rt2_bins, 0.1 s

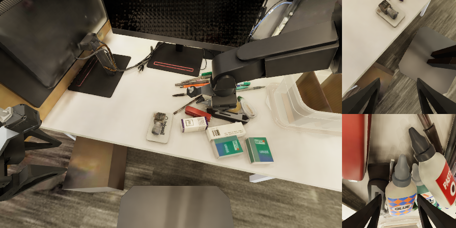R 513 -150 31, 9 -27 -96, 99 -5 11, 54. L 292 243 171, 24 -43 -87, -87 -50 0, 56. Base. Camera 219 26 461, 50 0 -87, 0 -100 0

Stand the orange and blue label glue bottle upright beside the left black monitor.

0 128 128 128 127 128 128 218 128 128 128 128 128 128 109 128 128 128
